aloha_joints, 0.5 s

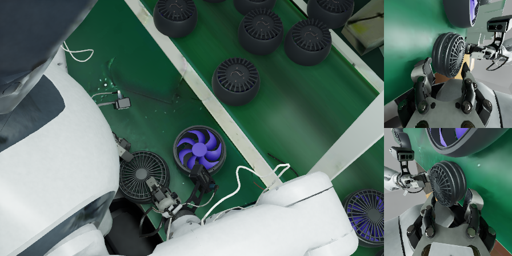R joints 8 -76 -82 -117 50 -27 -39, 178 -38 48, 9 79 -61, 15 -62 -77, 70. L joints 17 -48 65 -111 -28 -24 42, 161 84 45, 32 -81 -49, 2 -51 86, 64. Camera 92 -301 1025, 24 33 -92, 81 -58 0
[0.288, -0.834, 1.131, -1.936, -0.491, -0.419, 0.736, 0.53, 0.136, -1.334, -1.435, -2.041, 0.880, -0.476, -0.686, 0.58]

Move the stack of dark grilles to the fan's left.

[0.312, -0.865, 1.107, -1.914, -0.512, -0.415, 0.739, 0.54, 0.102, -1.342, -1.426, -2.010, 0.886, -0.473, -0.685, 0.58]
